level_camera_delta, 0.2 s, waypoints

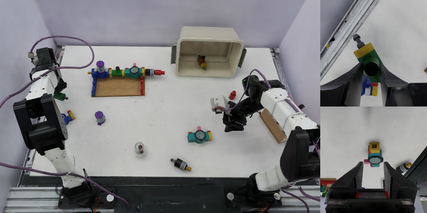R 262 838 435, -57 82 -2, 3 0 -100, 42. L -433 843 596, -43 80 42, 75 5 66, 23. Camera 954, 1 85 52, 100 -1 0

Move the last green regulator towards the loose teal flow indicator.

R500500500500501500500 L559470484486547496477
